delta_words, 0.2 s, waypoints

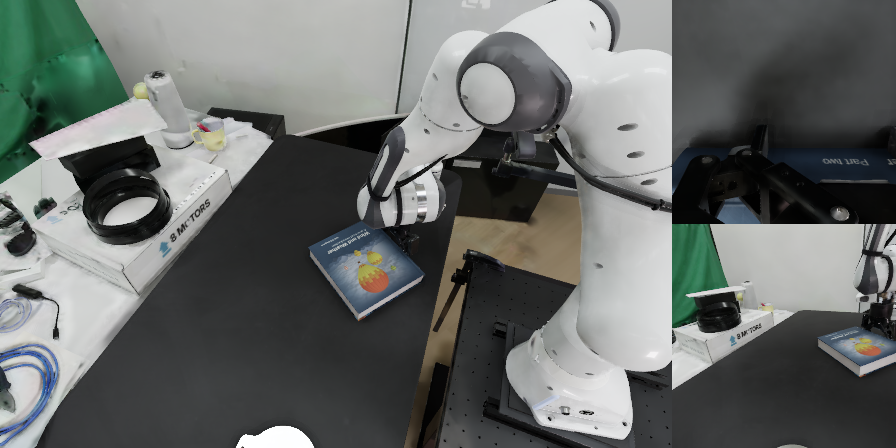R 163 839 664, 0 100 1, 54 0 -84, 84. Camera 842, 0 75 67, 100 0 0

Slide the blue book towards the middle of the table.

R left 25 up 9 near 55 tipnear 1 cw 1 close 1
